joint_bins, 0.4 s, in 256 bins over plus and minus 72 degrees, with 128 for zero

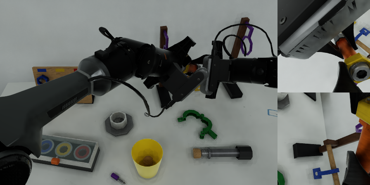R joints 8 119 -76 -82 -40 2, 504 -96 164, 60 71 -37, 63 -13 77, 22. L joints -37 117 -98 -6 25 119, 462 -60 207, 63 -49 -61, -18 66 -73, 34. Camera 10 33 579, 70 2 -71, -1 -100 -4

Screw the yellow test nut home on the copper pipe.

128 128 126 124 127 132 0 128 128 127 128 129 128 0
